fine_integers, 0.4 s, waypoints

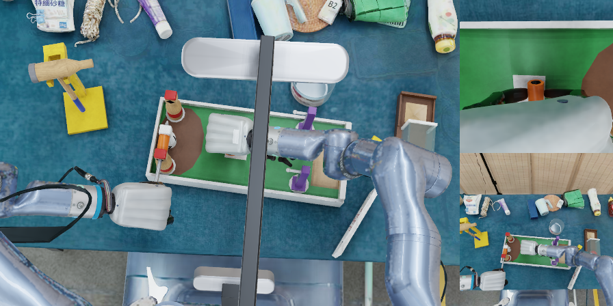R 396 24 49, -1 -8 -100, 8 99 -8, 21, tips -6 97 113, -22 112 142, -25 79 89, -39 79 74, -58 82 68. L 229 174 132, 0 4 -100, -9 -100 -4, 25, tips 3 96 120, 24 117 143, 24 77 86, 39 75 74, 56 75 66. Camera 32 7 1244, 28 2 -96, 6 -100 0
39616,2444,4887,-1246,-31314,1283,2060,-559,9720,11324,-2227,11241,14239,-2470,7914,8860,-3902,7913,7366,-5751,8211,6790,22950,17448,13189,-31010,1351,21,2532,297,9612,12015,2382,11729,14349,2409,7727,8629,3948,7487,7431,5627,7540,6591

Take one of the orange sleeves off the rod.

39669,2386,4830,-1248,-31330,1279,4111,-675,9411,11819,-2262,11882,14432,-2469,7914,8859,-3902,7913,7366,-5751,8211,6790,22932,17431,13190,-31014,1364,38,0,300,9604,12025,2382,11704,14341,2409,7727,8629,3948,7487,7430,5626,7540,6590
